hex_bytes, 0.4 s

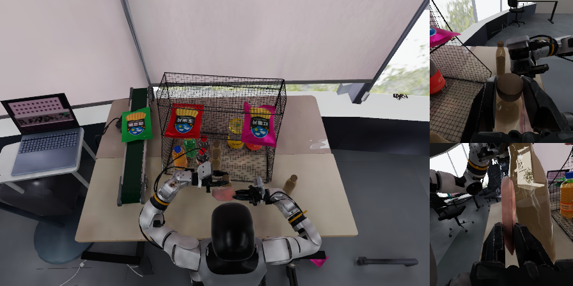R 66 959 388, -100 -3 -1, -2 26 96, 10. L 33 875 421, 97 20 11, 11 1 -99, 26. Camera 1129, -1 83 55, 100 1 0

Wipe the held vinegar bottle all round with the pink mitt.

5278B88067FE803743FFF8037F17F9808805803FFF
